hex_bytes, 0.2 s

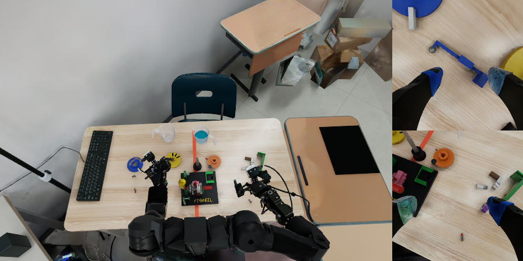R 203 1043 354, -33 67 67, 90 0 44, 91. L -231 1206 456, -27 91 30, 74 0 67, 58. Camera 1242, -1 87 50, 100 2 0

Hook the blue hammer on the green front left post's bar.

8008008008008008000027F37F78358007FF801639
